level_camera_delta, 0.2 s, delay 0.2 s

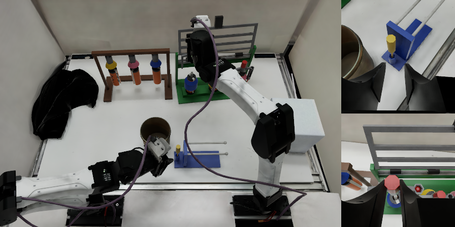R 78 664 699, -10 29 95, 99 -1 11, 20. L -23 812 321, 75 33 57, 60 -1 -80, 33. Camera 954, -1 85 52, 100 2 0

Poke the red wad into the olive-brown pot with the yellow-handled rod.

R501502500500500500487 L505500508505503495499
